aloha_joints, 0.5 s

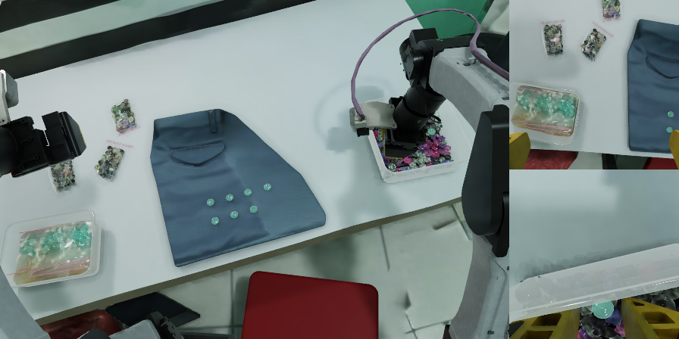R joints 4 123 96 -63 -12 -85, 405 -163 42, -1 21 -98, 100 0 -1, 28. L joints 34 77 98 -84 5 10, 239 372 304, 43 19 -88, 38 -92 -1, 94. Camera 3 -3 725, 45 14 -88, 6 -99 -12
[0.591, 1.342, 1.712, -1.458, 0.090, 0.181, 1.00, 0.079, 2.141, 1.668, -1.093, -0.208, -1.484, 0.29]

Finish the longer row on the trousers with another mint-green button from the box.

[0.591, 1.342, 1.712, -1.458, 0.090, 0.181, 1.00, 0.082, 2.144, 1.663, -1.084, -0.200, -1.473, 0.08]
